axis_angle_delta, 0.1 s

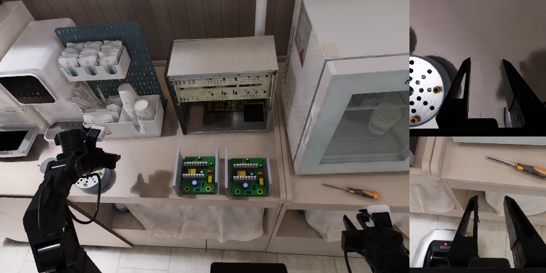R 211 -273 158, 82 4 -58, 5 -100 1, 27. L 426 406 135, 63 -11 -77, -19 -98 -1, 30. Camera 0 6 845, 56 12 -82, 4 -99 -12

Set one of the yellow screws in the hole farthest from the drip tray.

right position: 0.0 0.0 0.0; rotation: 0.56 -0.83 0.04 0.1; gripper: 2.9
left position: 1.1 7.4 -1.2; rotation: 0.00 0.00 1.00 13.9; gripper: 3.1
